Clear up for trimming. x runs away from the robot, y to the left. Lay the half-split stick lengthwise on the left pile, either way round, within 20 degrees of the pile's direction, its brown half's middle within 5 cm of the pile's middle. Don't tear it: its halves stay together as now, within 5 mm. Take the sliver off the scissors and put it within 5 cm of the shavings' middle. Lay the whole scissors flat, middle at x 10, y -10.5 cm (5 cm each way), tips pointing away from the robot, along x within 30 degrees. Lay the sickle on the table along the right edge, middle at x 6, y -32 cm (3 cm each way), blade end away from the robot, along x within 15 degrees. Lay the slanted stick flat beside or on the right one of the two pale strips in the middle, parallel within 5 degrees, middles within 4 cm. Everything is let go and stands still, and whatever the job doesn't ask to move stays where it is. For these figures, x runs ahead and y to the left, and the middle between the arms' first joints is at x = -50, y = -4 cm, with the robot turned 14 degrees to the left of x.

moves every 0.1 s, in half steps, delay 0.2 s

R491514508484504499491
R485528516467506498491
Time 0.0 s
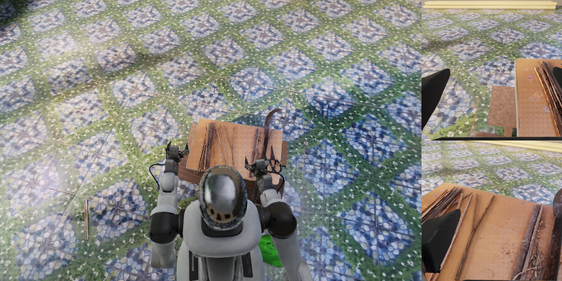C561 R552818403484526595598498517099e581797245 L444821428511526596599502488099e436817267

R474514523466506500484e504548575
R475514526467508498489e567536608
R473518525465506498484
R471520525466504496489
R477534520459504491483e661440731
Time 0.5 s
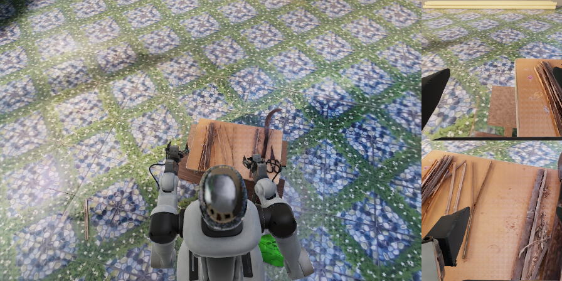C561 R548826407490554583599503509079e590802265 L444821428511526596599502488099e436817267

R481542519453504490488e606444727
R489542522451506489484e554452707
R490538526455508490489e513464682
R489530530461508492484e485472650
R489530530462508493489
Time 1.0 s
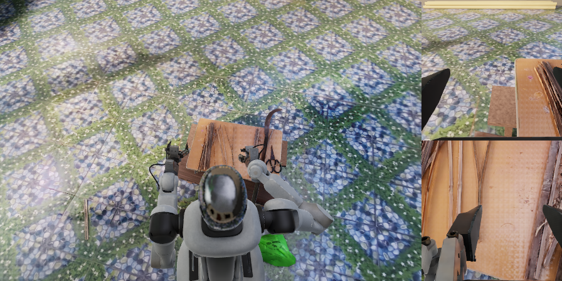C561 R542835411496582558600503503055e612794308 L444821428511526596599502488099e436817267

R479540533468504494486
R473552540476500497490e472474592
R482546530482500497494e485470569
R483548528484498497492
R474554532485496500493
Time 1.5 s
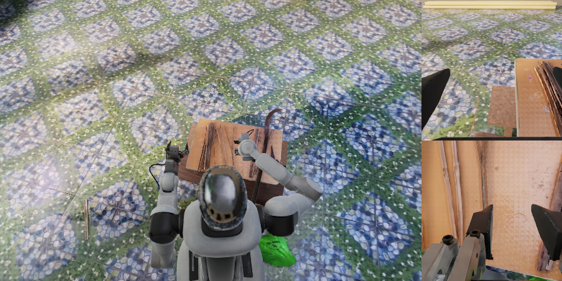C561 R536845418500594535600500500037e606788335 L444821428511526596599502488099e436817267

R474558532485496500495
R487542523490498497500e486466552
R490536520490498497493
R486534517492498498494
R486532517492498498495
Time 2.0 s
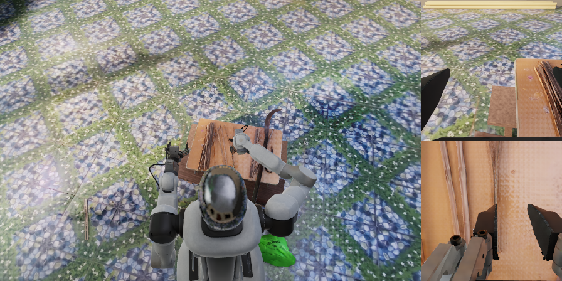C561 R530856424499597525600500504029e601783347 L444821428511526596599502488099e436817267

R490526514494498500500e489470534
R495518515496500499500e494468532
R499516510497500497500
R496514507496498499500
R494514506e495474524
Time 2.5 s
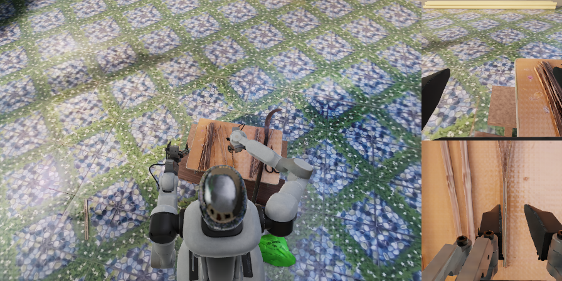C561 R527862427499598520600500505025e598777354 L444821428511526596599502488099e436817267

R496514507496500499500e496466528
R501512509
R500508506
R497504503e500480513
Re502480513
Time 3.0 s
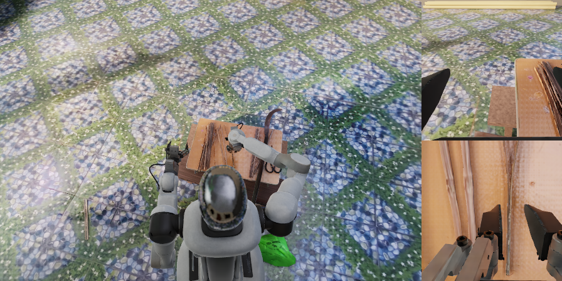C561 R526865428499598518600500506025e596773359 L444821428511526596599502488099e436817267

R505500504
R506502500
R504502501
hold
hold
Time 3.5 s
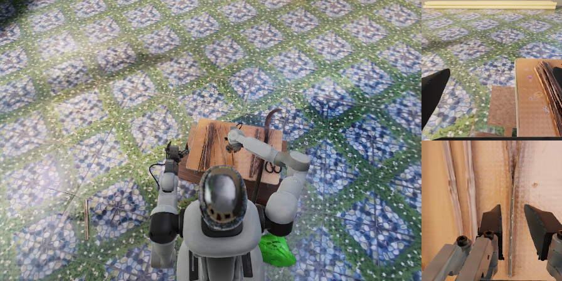C561 R526865428499598518600500506025e596772360 L444821428511526596599502488099e436817267

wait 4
R500504500
R500510500
R502514501e500476515
R501516498e499470518
R506512502
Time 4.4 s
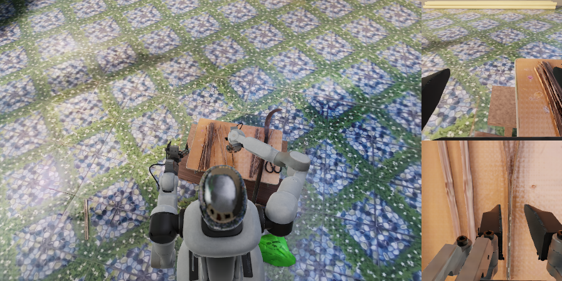C561 R525867428498598517600501505025e596771360 L444821428511526596599502488099e436817267

R504512499
R500514500498502499500
R499516498e495476515
R499516498e497470518
R506510502
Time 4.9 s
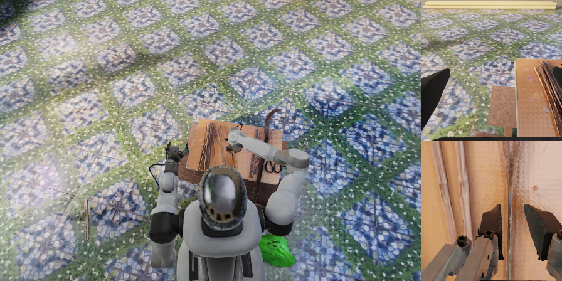C561 R526870428499599517600501504025e595768363 L444821428511526596599502488099e436817267

R502510501
R498512499
R499512498e496482511
R497514495e496476513
R502518494
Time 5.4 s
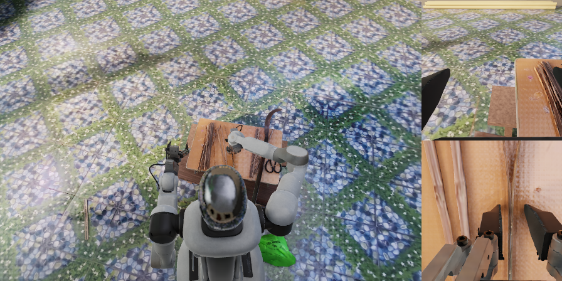C561 R526871430499598518600500504025e594764365 L444821428511526596599502488099e436817267

R500500500500500500500
R500500500
hold
hold
R496500499500498500476
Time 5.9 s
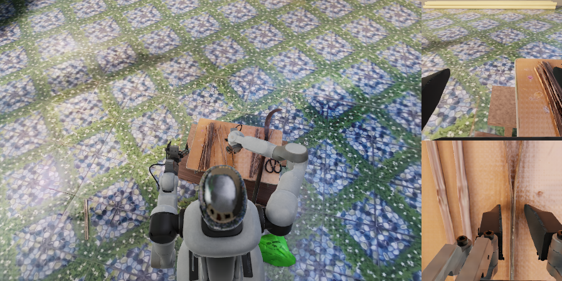C561 R526871430499598518600500504025e594761367 L444821428511526596599502488099e436817267

R496500499500498500476
R498500499500500500486
hold
hold
hold
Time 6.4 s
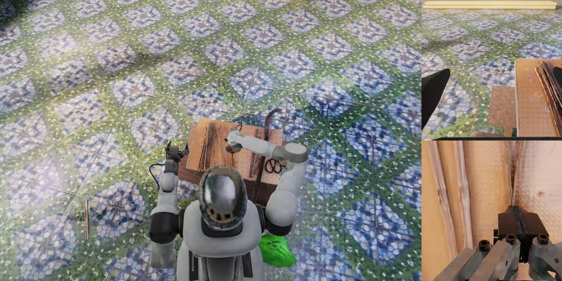C561 R526871430499598518600500505003e593761367 L444821428511526596599502488099e436817267

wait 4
R490468499
R479438500500502500498
R449446503501508502498
R432474504502514501498
R421494497500512500498
R427496499499514502498
R433500500500516500498
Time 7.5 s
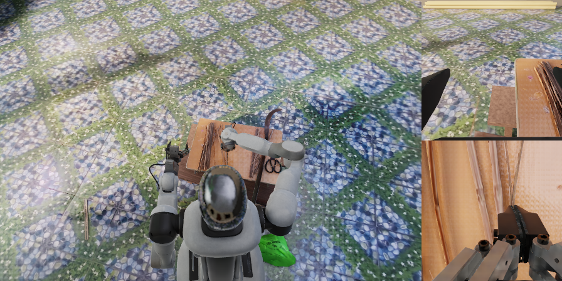C561 R513863430501598518600500497003e586761370 L444821428511526596599502488099e436817267

R430500502500514500498
R431500500500512500498
R443500503500512500498
R451502502500512500498
R464502501500510500498
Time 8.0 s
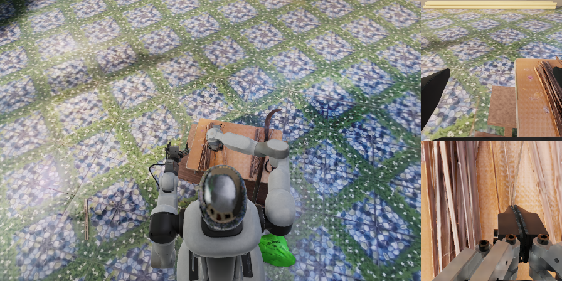C561 R495862429503598518599500484003e571764374 L444821428511526596599502488099e436817267

R475502501498506499498
R485510502
R489516503500504500498
R493518502
R494516500
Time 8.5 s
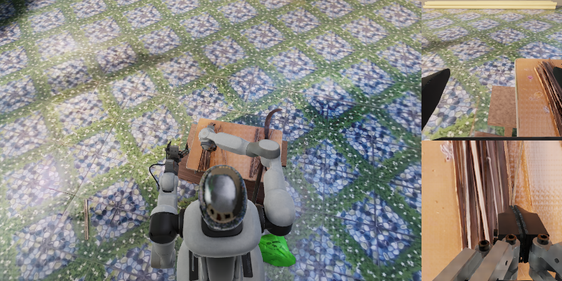C561 R489864429504598517598500479003e563766374 L444821428511526596599502488099e436817267

R496514501
R494514500
R493514502500502500498
R498510501500502500514
R499506502500502500513
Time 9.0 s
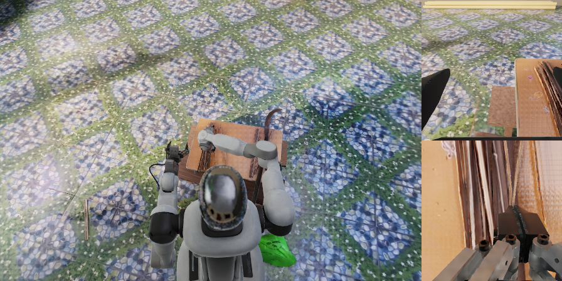C561 R487867429504599517598500478003e560767374 L444821428511526596599502488099e436817267

R501502502500500500510
hold
hold
hold
hold
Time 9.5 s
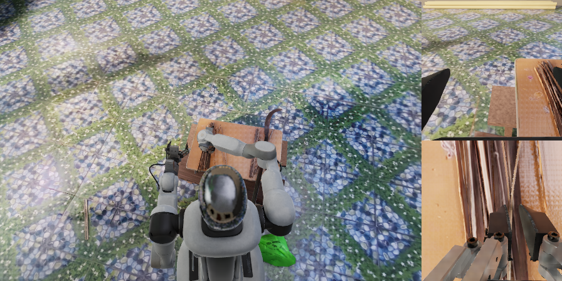C561 R486868429504599517597500477014e561767374 L444821428511526596599502488099e436817267

hold
R515460498500502500500
R526418496500504500500
R545430497501512502500
R554466489499516504500
R569490479497520503500
R569494481497520503500
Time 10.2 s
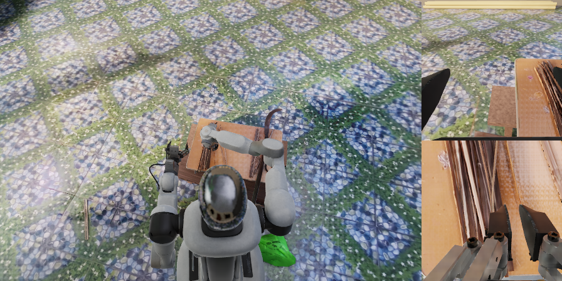C561 R496857428505599516595500470015e570763374 L444821428511526596599502488099e436817267

R567498479497518503500
R569498481497518503500
R540498487498510501500
R540498487498510501500
R553498483497514503500
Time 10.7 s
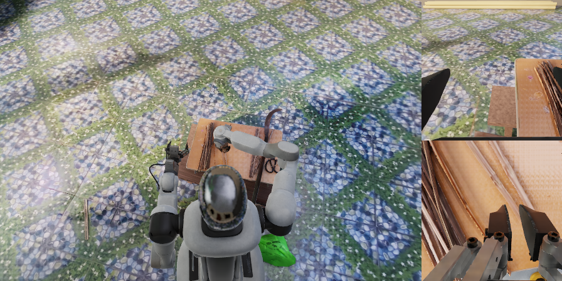C561 R512856425505599513589502455015e586763369 L444821428511526596599502488099e436817267

R576500484498520501500
R543498488498512501500
R538498486498510501500
R555498485499514504500
R576500484497518503500
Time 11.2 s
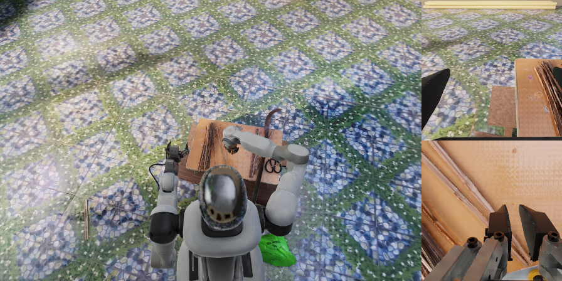C561 R524856422504599511583502445015e596763364 L444821428511526596599502488099e436817267

R570500482497518503500
R566498483498518501500e546510460
R569498481498520501500e547512456
R539498489499512504500
R541498490499512504500
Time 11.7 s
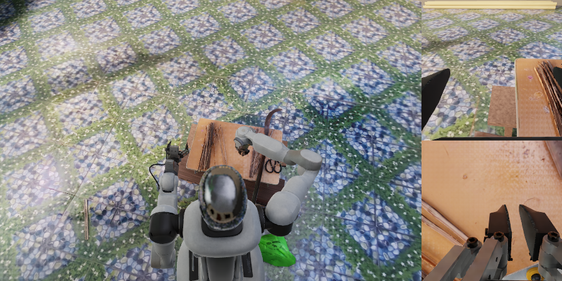C561 R543856419504600508572502431015e608763356 L444821428511526596599502488099e436817267

R553498485497516503500
R576500484498520501500
R542498492499510502500
R539498489498510501500
R552498487497514503500e526506464
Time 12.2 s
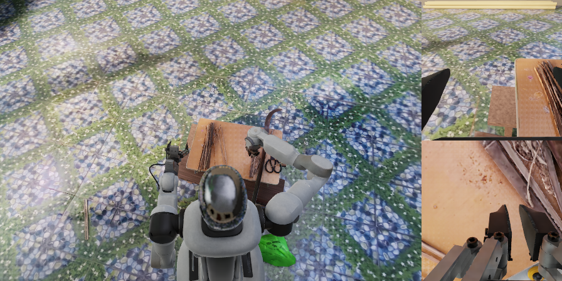C561 R557856416503600506563502423015e617762348 L444821428511526596599502488099e436817267

R576500486498520501500e534506452
R572500482498520501500
R570498484497520503500
R572498484497520503500
R546498493500512500500
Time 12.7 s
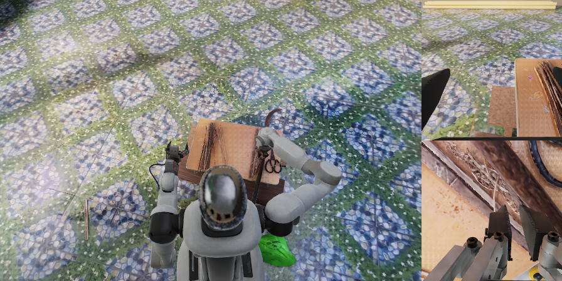C561 R572856412501600502551501414015e623762339 L444821428511526596599502488099e436817267

R546500493500512500500e513510471
R554502487497516503500e516512463
R570504484497520503500
R549502492498514501500
R536508492500508500500
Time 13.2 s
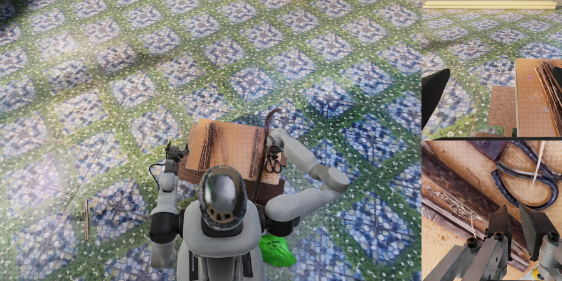C561 R586857410500600501538501408015e628761332 L444821428511526596599502488099e436817267

R531512493500506500500
R536514490498508499500e505516478
R526510496500506500500e500520481
R518508495
R516506496500504500500
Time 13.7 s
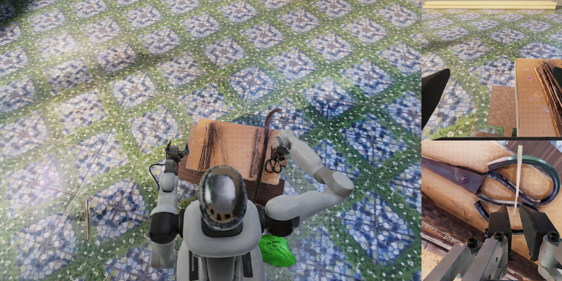C561 R594859408500600500533500405015e630761327 L444821428511526596599502488099e436817267

R518504497
R516506496
R516506496500504500500e499514489
R516504496e498516487
R507502498
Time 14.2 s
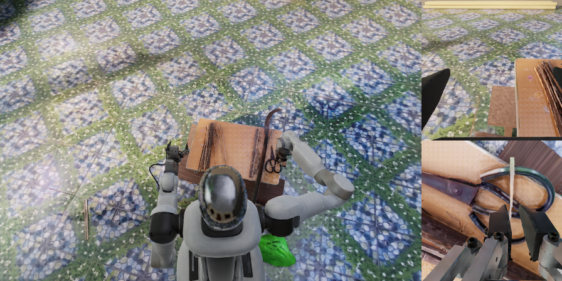C561 R598861407500600501530501405015e630763325 L444821428511526596599502488099e436817267

hold
hold
hold
R503516503500502500500
R506526506
R507528504
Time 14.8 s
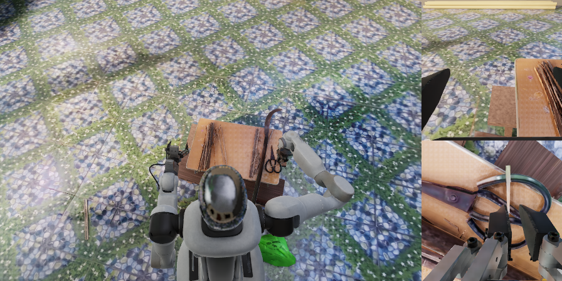C561 R599862408500600501529501404015e630765324 L444821428511526596599502488099e436817267

R506518502500502500500
R502516501e490522497
R502516501e489524496
R496518499
R502514501
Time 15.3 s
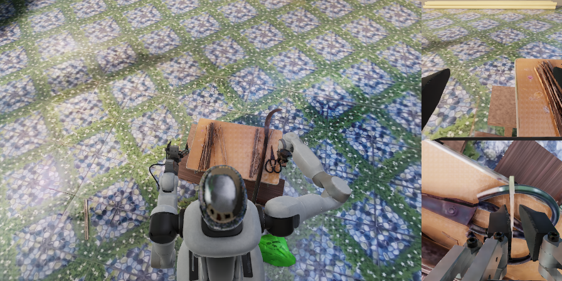C561 R600867408500600501528501404015e628768324 L444821428511526596599502488099e436817267

R499514502
R500512500
R500508500500500500495
R500504500500500500495e492514498
R500502500500500500495e494514498
